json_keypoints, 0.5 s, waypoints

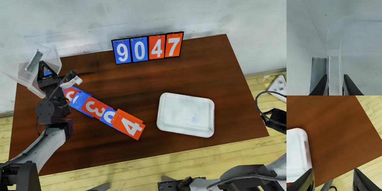R 226 -551 219, 49 -5 -87, -41 -89 -18, 44. L 479 247 301, 91 29 28, 21 26 -94, 18. Camera 108 -72 853, 37 -4 -93, -10 -99 0
{"right": {"points": [168.1, -545.1, 323.6, 239.5, -522.2, 224.7, 213.2, -579.2, 213.1]}, "left": {"points": [369.4, 212.2, 267.8, 483.0, 252.2, 283.3, 475.1, 242.2, 319.6]}}

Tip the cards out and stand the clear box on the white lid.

{"right": {"points": [168.1, -545.2, 323.6, 239.6, -522.2, 224.7, 213.2, -579.4, 213.1]}, "left": {"points": [387.9, 265.8, 306.6, 498.0, 309.4, 328.4, 495.4, 302.2, 346.8]}}
